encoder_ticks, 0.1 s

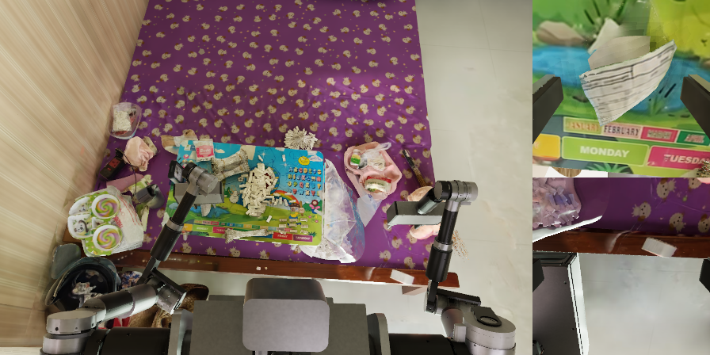R joints 120 -73 -84 -105 17 137 -2, 385 -422 119, -2 0 -100, 1 -100 0, 82. L joints -105 -98 121 -101 -1 118 -36, 467 243 39, 0 -1 -100, 7 -100 1, 59. Camera 20 29 1293, 41 0 -91, 2 -100 1
3408,1219,1088,852,2239,3606,2028,82,850,930,3420,900,2034,3390,1636,59

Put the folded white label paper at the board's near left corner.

3406,1217,1088,850,2239,3604,2029,81,853,942,3428,910,2021,3372,1622,58
